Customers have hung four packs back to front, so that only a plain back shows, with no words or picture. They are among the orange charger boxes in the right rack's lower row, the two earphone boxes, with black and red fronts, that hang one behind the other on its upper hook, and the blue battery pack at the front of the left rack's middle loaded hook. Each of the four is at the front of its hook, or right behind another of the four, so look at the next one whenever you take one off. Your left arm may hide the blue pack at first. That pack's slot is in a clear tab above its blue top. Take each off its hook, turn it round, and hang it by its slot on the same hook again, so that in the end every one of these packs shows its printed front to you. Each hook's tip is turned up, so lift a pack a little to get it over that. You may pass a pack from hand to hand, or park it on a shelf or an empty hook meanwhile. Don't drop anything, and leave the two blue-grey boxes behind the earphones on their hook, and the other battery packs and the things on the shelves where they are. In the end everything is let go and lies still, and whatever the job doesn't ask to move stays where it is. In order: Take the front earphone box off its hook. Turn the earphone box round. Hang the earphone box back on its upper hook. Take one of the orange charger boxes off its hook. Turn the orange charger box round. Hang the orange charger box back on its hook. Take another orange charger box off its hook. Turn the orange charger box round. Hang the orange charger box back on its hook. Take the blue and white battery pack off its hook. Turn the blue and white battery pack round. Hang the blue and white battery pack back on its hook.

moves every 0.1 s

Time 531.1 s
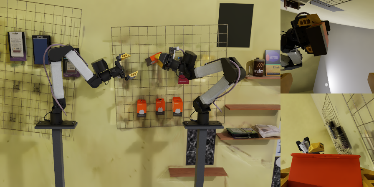C512 R515532631407471524509544589055 L487537623589460522455413522093

R508545508492519489490 L496497503
R507531509496516492490 L496497503
R506533510496515491490 L497497502
R506540510494516489490 L498498501
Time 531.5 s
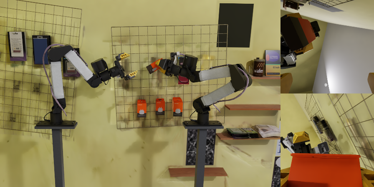C512 R518543632410482539526549583055 L487536624589459522455414523093

R505538508494513489490
R506538509494514489490
R507540509494515488490
R506538507494512489490
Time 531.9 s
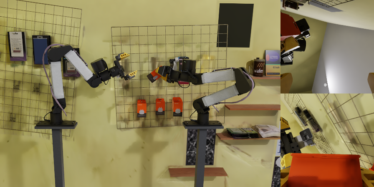C512 R519555633414496551542551575055 L486536624588459522454414523093

R508540509494514488490
R508542509493515487490
R507538507494512488490
R508540508494513487490
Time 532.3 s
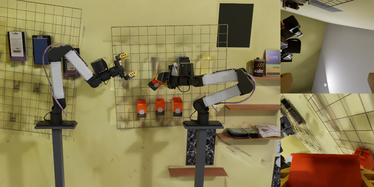C512 R521565635421509560556550566055 L486536624588459523454414523093

R509544509493514486490
R507541507493512488490
R508545508492514486490
R509546508492515485490
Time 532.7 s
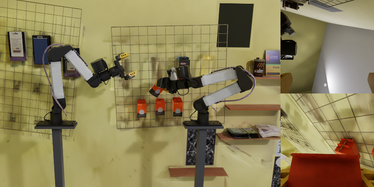C512 R523576636430523568569546556055 L486536624588459523454414523093

R508540506493512487490
R511542507493513487490
R511543508492515486490
R509537505493512488490
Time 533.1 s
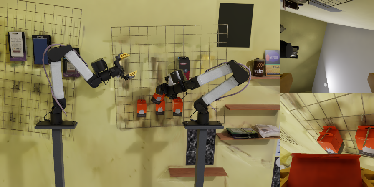C512 R525589638444538573582538543055 L486536624588459523454414523093

R510538506493513487490
R509536507494514487490
R509540509493516484490
R507536511494517484490
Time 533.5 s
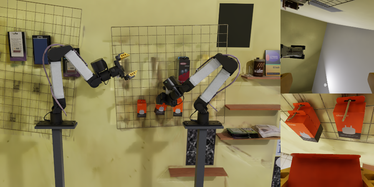C512 R529605640464555575593522529055 L486536624588459523454414523093

R504525514495518486490
R501521516496518486490
R500516518498518486490
R501513520499518485490
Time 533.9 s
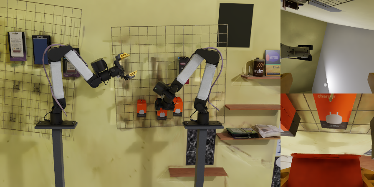C512 R530614643488565575599503513055 L486536624588459523454414523093

R500505525501513491490
R500499528503508498490
R501497526503505500490
R501497521502501498490
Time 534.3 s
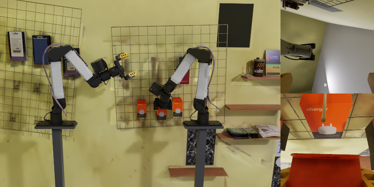C512 R530615651497565576600501503055 L486536624588459523454414523093

R499497516501500497490
R498497513500499497490
R497497512500499497490
R497496510
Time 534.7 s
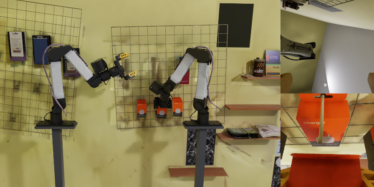C512 R531614654499564577600499502055 L486536624588459523454414523093

R497494508
R497493507
R498494505
R498495504
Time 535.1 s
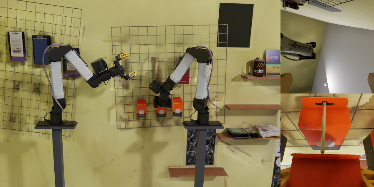C512 R530613655499564577600498503055 L486536624588459523454414523093

R498495503
R498496503
R498496503
R498496503
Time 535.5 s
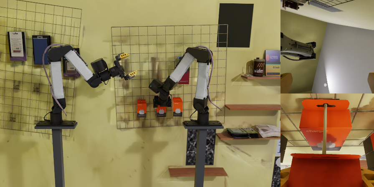C512 R530612656499564577600498503055 L486536624588459523454414523093

R499497502
hold
hold
hold
R499497503
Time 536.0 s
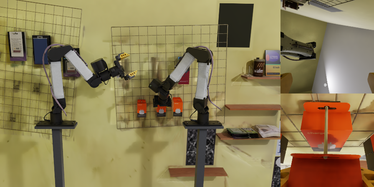C512 R530612656499564577600497503055 L486536624588459523454414523093

R500495505
R500495507
R500496508
R499495508
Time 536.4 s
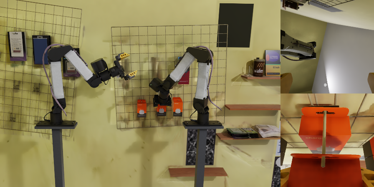C512 R530611658499565576600497504055 L486536624588459523454414523093

R498498508
R498500508
R498502509
R498502511
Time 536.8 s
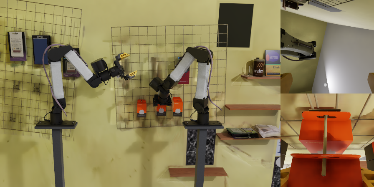C512 R530611659498565576600498504055 L486536624588459523454414523093

R499502511
R499502512
R499502510
R499502507
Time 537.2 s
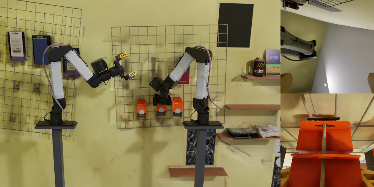C512 R530611662498565576600498504055 L486536624588459523454414523093

R499503504
R498503503
R498503503
R500503502
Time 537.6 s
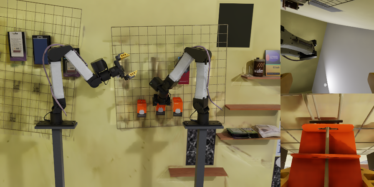C512 R529611663498564576600499504055 L486536624588459523454414523093

R502503500
R502502500
R502502500
R502501500
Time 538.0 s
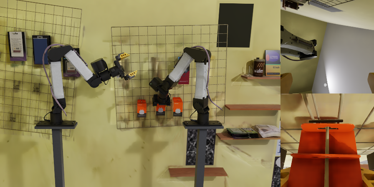C512 R529612663499564576600498504055 L486536624588459523454414523093

hold
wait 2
R501502499 L486498506502495504500
R501504498 L473497511504490507500
R502506497 L466492513506488507500
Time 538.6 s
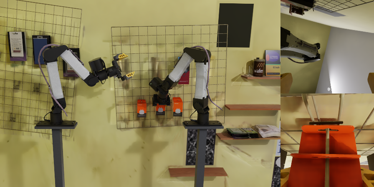C512 R529611664498564577600499503055 L481537626590465527459411521093

R503506497499500500527 L462487514508487507500
R504507496498499499527 L462493515508485510500
R504507495498499499516 L468495513507487509500
R505506485 L468493513508486509500
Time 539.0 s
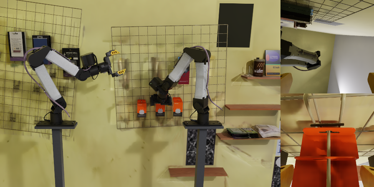C512 R529611664498563578600499503081 L469534630589472536466407511093

R505505474 L465496515508485512500
R507505475 L472497513507487510500
R504501470 L469492512508486510500
R505498467 L467496514507485514500
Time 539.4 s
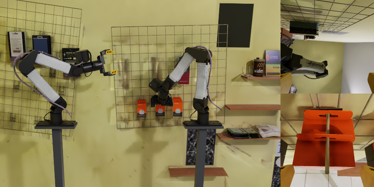C512 R530612657499564577600496505081 L459536633587484546480402505093

R505499472 L474491512507488509500
R505497476500502502500 L471477511511487508500
R506497476 L468478512510486512500
R495489476498500509494 L461476514511484515500
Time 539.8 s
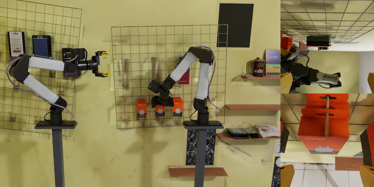C512 R530610650500565576600495505079 L448538637582497557496400501093

R484480480497498519494 L458469513513484514500
R476474482494496524500 L459470511514484516500
R472476479491494525500 L460473510513485517500
R469477477489492525500 L459474510513485519500
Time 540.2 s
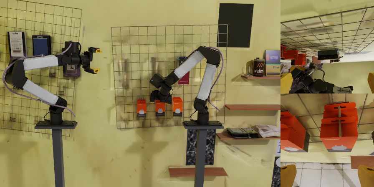C512 R524602647484564575598517506075 L435534640572507569515401495093

R465475477489491526500 L458473509513485519500
R464473476489490526500 L459476508513486520500
R463472476489490526500 L459476507512487521500
R463470475489489527500 L459476506512487522500
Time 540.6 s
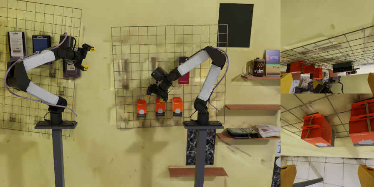C512 R515594642464563569591541510075 L421531642558517580536407493093

R463469475489489527500 L459475505512488522500
R463469474488488527500 L459476504512489523500
R463468473488488526500 L459478502511490524500
R464468472488488526500 L461478500511492525500
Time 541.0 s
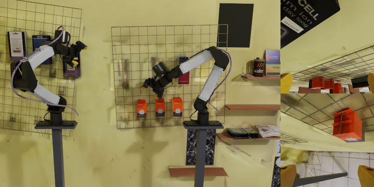C512 R505584638444556561576564512075 L405528644539523589557418496093

R464466472488487526500 L463479499510494525500
R466466472488487525500 L464479498510495525500
R466465471488487525500 L466480498509497525500
R466465470488486525500 L470481497508499525500
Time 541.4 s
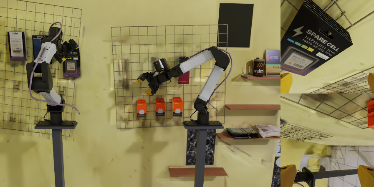C512 R494573634426542552555582512075 L389524644518524595575434502093

R467465470488486525500 L474481498507502524500
R467468470488486523500 L477482498506504523500
R467471470488485521500 L478483499505505523500
R468473470488485521500 L477482499506506523500
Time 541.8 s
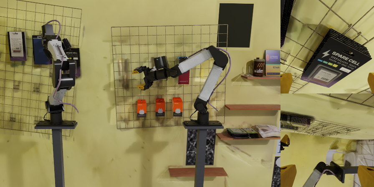C512 R485561629413524544530595509075 L375521643504523597587451508093

R468472470488485521500 L475480499507506523500
R477482474490487514500 L487484499506508518500
R480485475490488511500 L488483499506508517500
R480482475491488513500 L481480498506507518500
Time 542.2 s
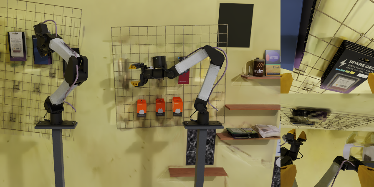C512 R478554625408510537512599502075 L366518642499520598593465508093

R478479475492488514500 L474479498506504519500
R478481475492488513500 L471480499507505519500
R478482476492488513500 L470480499507505519500
R478481475492488513500 L470480498507505518500
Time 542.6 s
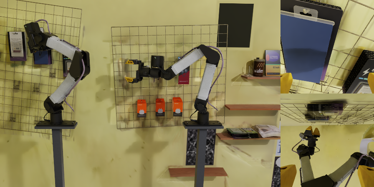C512 R472546622405496532495600497075 L353514641494514599598481509093

R478481475492487513500 L468480497506506517500
R479480475492487513500 L467480497506506516500
R479480475493487513500 L467479497506506515500
R476477473492487515500 L482484507504505510500
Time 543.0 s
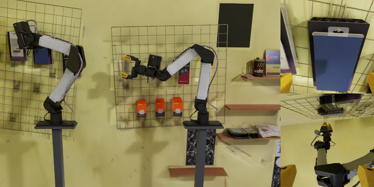C512 R466538619406482527478597490075 L339511640493507599600495507093

R473475471491486518500 L496488517503505506500
R480484475493488512500 L502491515501503502500
R481488478493489510500 L502497509
R483485479494489511500 L498499504500499497500
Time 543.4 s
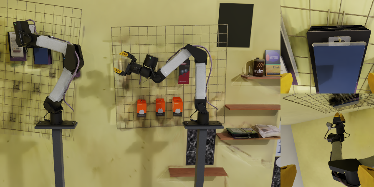C512 R460531615408467523463591482075 L339508643497505600600500503093

R481482478494489512500 L498499503
R486491481495491506500 L499500503
R488493482496492505500 L499501503
R490491483496492506500 L498501502
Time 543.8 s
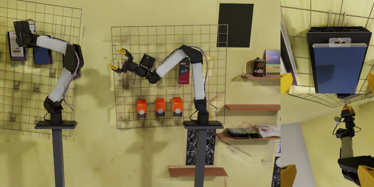C512 R456526612411459520455586476075 L339508643497505600600498503093

R489491483497492506500 L498501502
R489495483497493505500 L498501501
R490495484498493504500
R490496484498493504500
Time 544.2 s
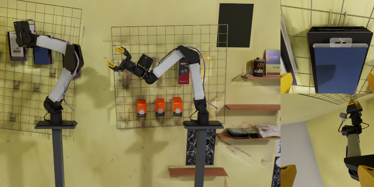C512 R454523611413454519450582473075 L339508644497505600600498503093

R491495485498493504500
R491495484498494504500
R493498485499494502500
R495500486499494500500
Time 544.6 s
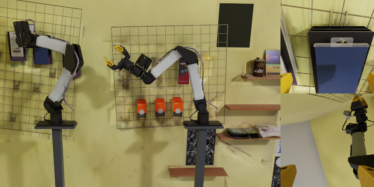C512 R453521610415451519447579470075 L339509644497505600600497503093

R496501487500495500500
R496501487500495500500
R496501487500495500500
R496501486500495500500
